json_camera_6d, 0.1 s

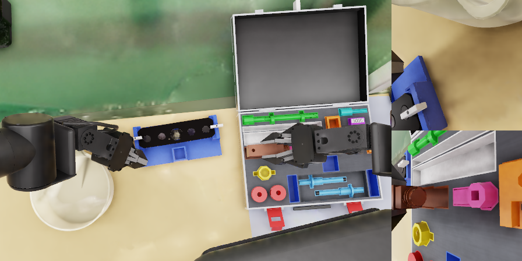R 167 43 818, -69 14 71, 5 99 -15, 26. L -132 70 853, 47 32 83, 36 -92 15, 0. Camera 904, 0 -15 -99
{"right": {"position": [0.167, 0.043, 0.818], "rotation": [0.725, 0.063, 0.686, 0.054, 0.988, -0.147], "gripper": 0.026}, "left": {"position": [-0.132, 0.070, 0.853], "rotation": [-0.809, -0.225, 0.543, 0.358, -0.921, 0.152], "gripper": 0.000}}

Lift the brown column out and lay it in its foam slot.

{"right": {"position": [0.168, 0.044, 0.826], "rotation": [0.736, 0.054, 0.675, 0.062, 0.987, -0.147], "gripper": 0.000}, "left": {"position": [-0.133, 0.071, 0.853], "rotation": [-0.809, -0.224, 0.543, 0.357, -0.922, 0.152], "gripper": 0.000}}
